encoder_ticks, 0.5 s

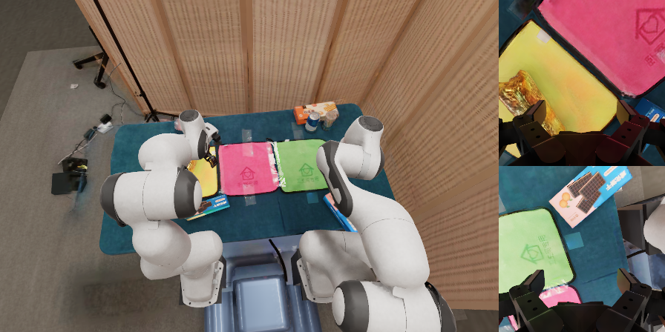R joints -7 -46 -5 -161 1 112 47, 285 -292 280, -3 8 -100, -98 21 5, 85. L joints 14 0 -17 -145 -2 144 -3, 451 228 142, -2 -2 -100, -68 -73 3, 85. Camera -144 24 1228, 46 0 -89, -3 -100 -2
1971,1522,1995,214,2058,3326,2583,85,2205,2043,1860,394,2022,3684,2018,85

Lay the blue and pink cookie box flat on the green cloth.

1901,1469,1956,143,2047,3340,2599,85,2137,2038,1805,376,1961,3702,2146,85
